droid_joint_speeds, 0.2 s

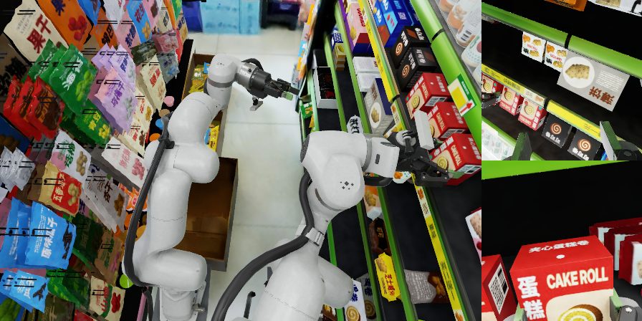R joints -31 -68 9 -147 -74 113 78, 191 -490 60, -3 -100 -4, -100 3 0, 73. L joints -8 40 -5 -66 -82 75 -99, 591 -187 -154, -48 -88 0, 79 -43 -44, 72. Camera -170 -12 615, 52 1 -85, 4 -100 1

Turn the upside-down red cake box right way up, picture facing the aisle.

[-0.01, 0.01, -0.05, -0.05, -0.07, 0.05, 0.06, 0.63, 0.00, 0.00, 0.00, 0.00, 0.00, 0.00, 0.00, 0.18]
